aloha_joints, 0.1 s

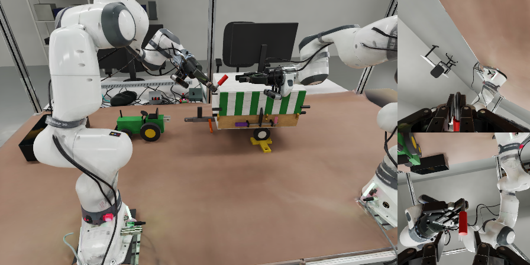R joints -45 -41 76 -141 134 89 69, 352 -3 408, -3 100 -1, -99 -3 14, 44. L joints -11 16 -16 -102 -52 79 -93, 344 109 372, -76 -52 -39, 64 -48 -60, 10. Camera -546 287 723, 84 -11 -53, -13 -99 1
[-0.198, 0.273, -0.284, -1.774, -0.913, 1.385, -1.632, 0.12, -0.794, -0.721, 1.328, -2.466, 2.344, 1.554, 1.197, 0.53]

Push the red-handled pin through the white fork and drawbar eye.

[-0.198, 0.271, -0.284, -1.776, -0.912, 1.389, -1.630, 0.00, -0.798, -0.724, 1.345, -2.453, 2.355, 1.568, 1.196, 0.53]
